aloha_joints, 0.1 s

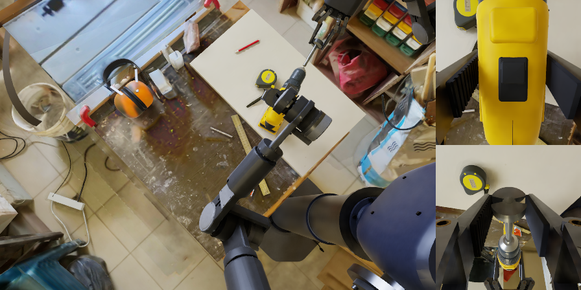R joints -56 66 94 -93 63 130 99, 446 -300 214, -13 50 -86, -97 -25 1, 32. L joints -126 -109 158 -96 -29 103 -10, 390 -87 189, 8 -32 -94, -97 -25 0, 52. Camera 311 254 1087, 14 -13 -98, -70 -71 0
[-2.203, -1.902, 2.763, -1.677, -0.511, 1.805, -0.167, 0.70, -0.986, 1.148, 1.636, -1.621, 1.095, 2.276, 1.723, 0.42]

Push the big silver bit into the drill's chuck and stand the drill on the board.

[-2.200, -1.899, 2.764, -1.676, -0.513, 1.806, -0.164, 0.14, -0.987, 1.158, 1.630, -1.631, 1.092, 2.276, 1.735, 0.00]
